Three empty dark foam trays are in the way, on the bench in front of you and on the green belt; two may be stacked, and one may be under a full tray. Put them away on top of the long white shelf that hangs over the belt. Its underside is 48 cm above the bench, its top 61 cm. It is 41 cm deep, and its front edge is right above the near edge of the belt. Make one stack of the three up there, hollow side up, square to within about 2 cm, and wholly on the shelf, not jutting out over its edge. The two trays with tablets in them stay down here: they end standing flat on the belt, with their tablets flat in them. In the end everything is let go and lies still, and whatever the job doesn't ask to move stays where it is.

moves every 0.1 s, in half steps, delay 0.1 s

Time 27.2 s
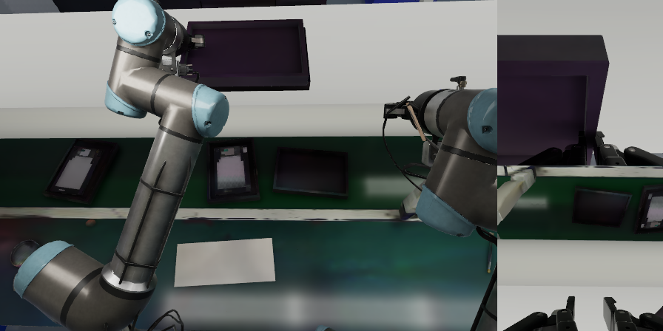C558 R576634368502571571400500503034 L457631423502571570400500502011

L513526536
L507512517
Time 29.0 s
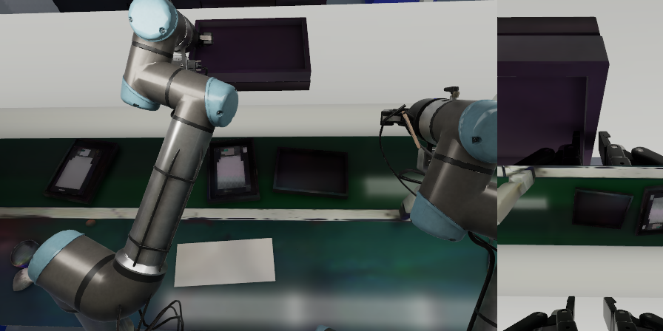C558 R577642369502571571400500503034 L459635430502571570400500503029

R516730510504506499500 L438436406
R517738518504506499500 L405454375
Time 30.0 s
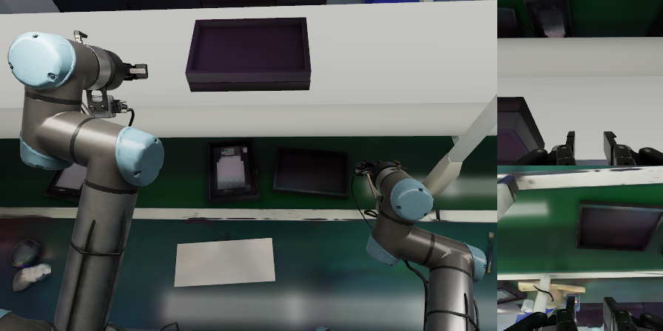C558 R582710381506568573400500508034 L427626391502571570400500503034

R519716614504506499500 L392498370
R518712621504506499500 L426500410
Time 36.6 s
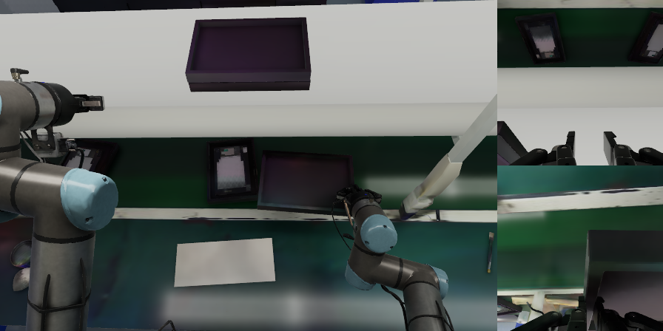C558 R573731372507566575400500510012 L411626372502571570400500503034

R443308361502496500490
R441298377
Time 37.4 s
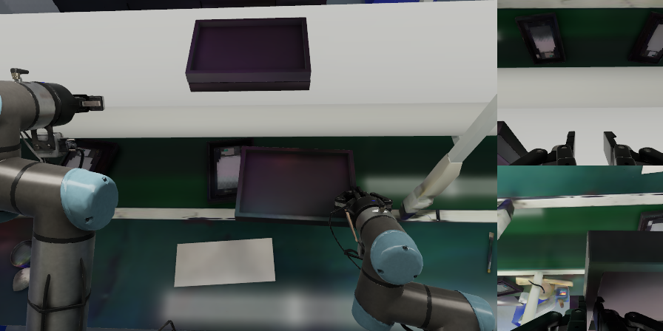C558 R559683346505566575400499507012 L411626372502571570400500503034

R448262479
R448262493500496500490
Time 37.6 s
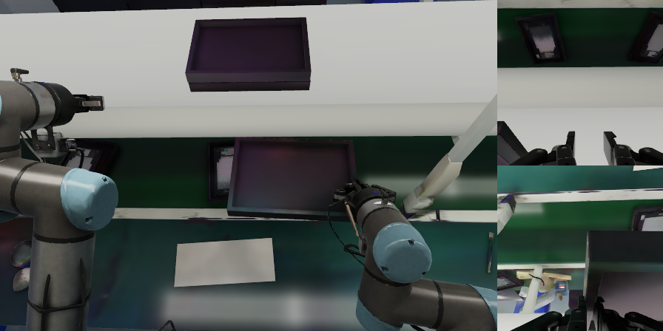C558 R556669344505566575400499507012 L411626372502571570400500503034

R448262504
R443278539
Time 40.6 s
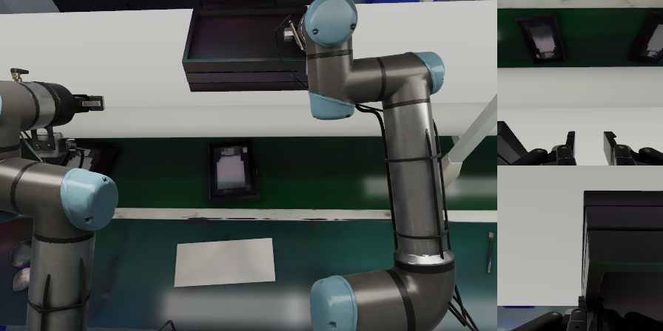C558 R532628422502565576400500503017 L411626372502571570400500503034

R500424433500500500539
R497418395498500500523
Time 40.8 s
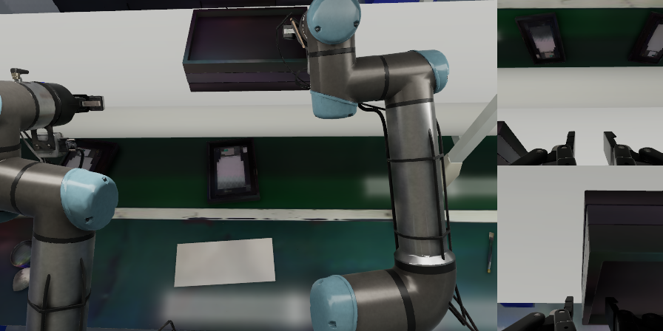C558 R532624420502565576400500503045 L411626372502571570400500503034

R495424355498500500509
R494426325500500500509
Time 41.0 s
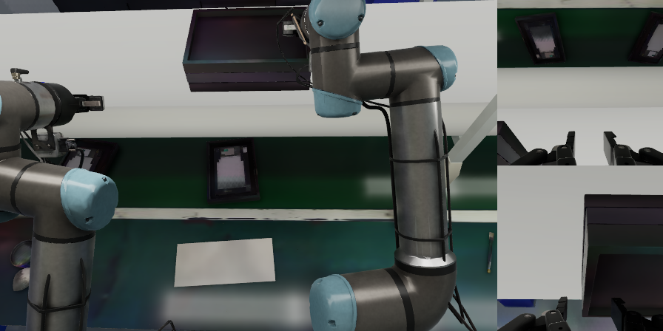C558 R532620415502566576400500503055 L411626372502571570400500503034

R495438331
R496454349
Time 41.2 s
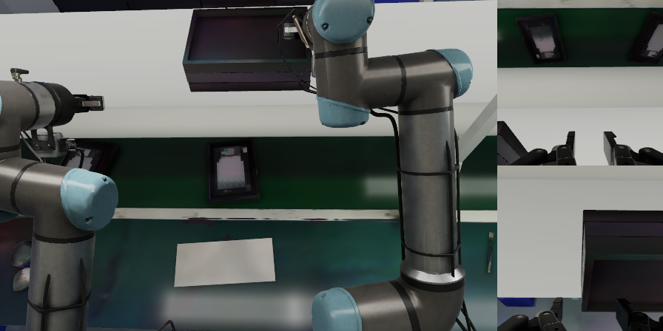C558 R531615405502565576400499503061 L411626372502571570400500503034

R498470391
R498482432
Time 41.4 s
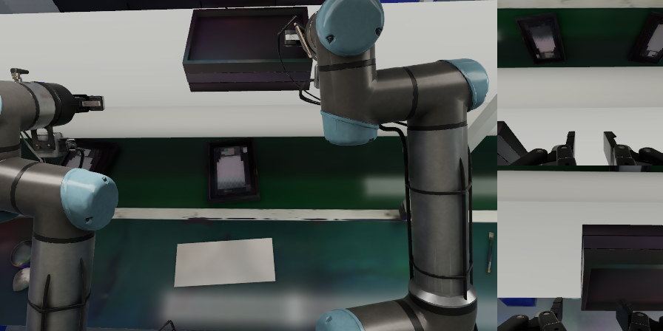C558 R531612396502565576400500503061 L411626372502571570400500503034

R498492462
R499498482
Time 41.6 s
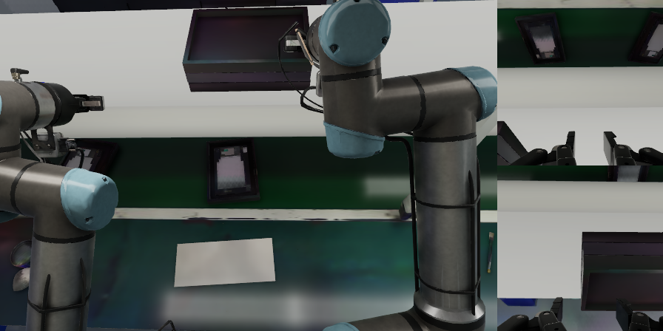C558 R531610391502565576400500503061 L411626372502571570400500503034

R499500492
hold
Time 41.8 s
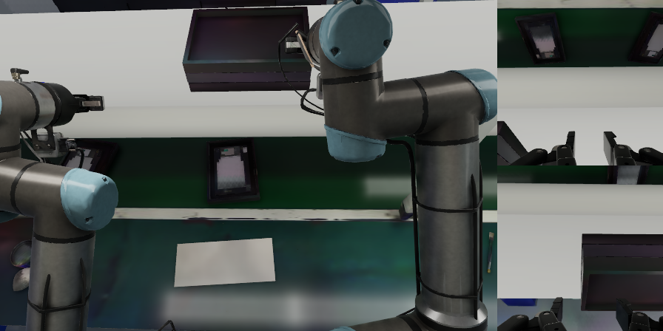C558 R531610389502565576400500503061 L411626372502571570400500503034

hold
hold
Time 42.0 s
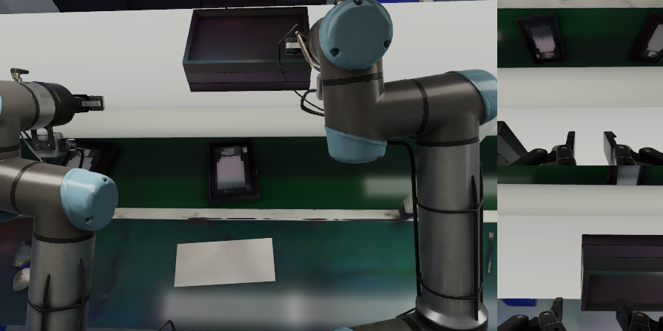C558 R531610389502565576400500503061 L411626372502571570400500503034

hold
hold
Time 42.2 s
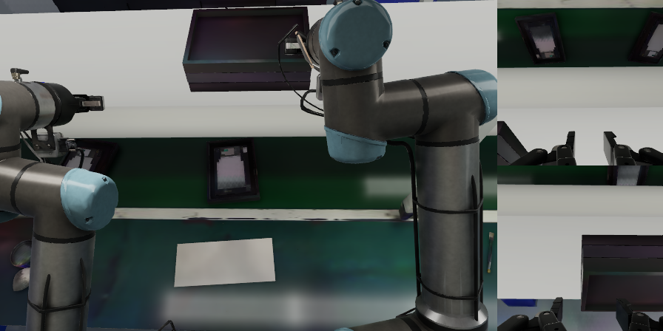C558 R531610389502565576400500503061 L411626372502571570400500503034

hold
hold
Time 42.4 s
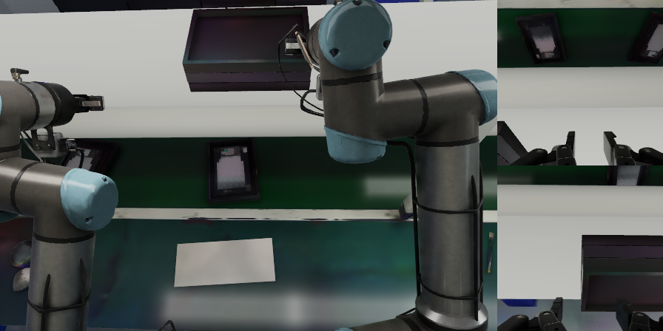C558 R531610389502565576400500503061 L411626372502571570400500503034

hold
hold
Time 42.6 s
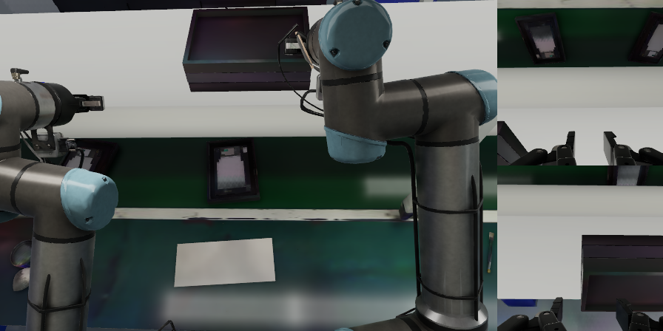C558 R531610389502565576400500503061 L411626372502571570400500503034

hold
hold
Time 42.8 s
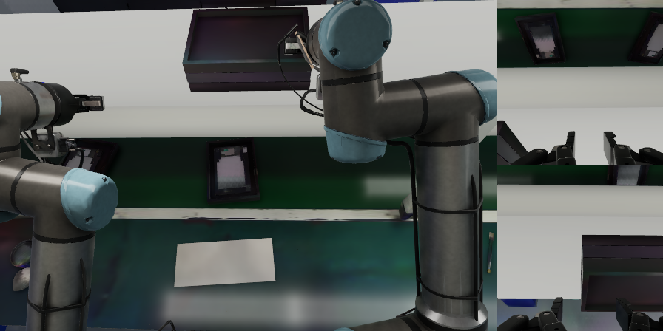C558 R531610389502565576400500503061 L411626372502571570400500503034

hold
hold
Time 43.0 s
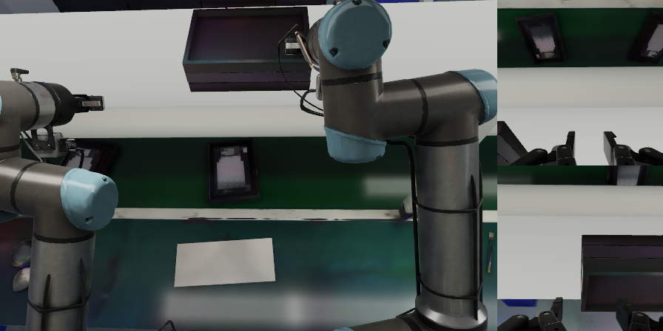C558 R531610389502565576400500503061 L411626372502571570400500503034

hold
hold
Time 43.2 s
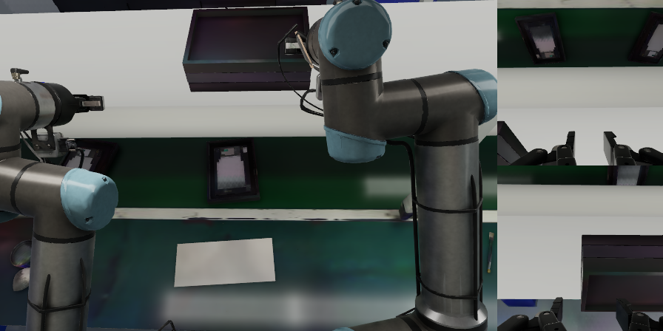C558 R531610389502565576400500503061 L411626372502571570400500503034

done
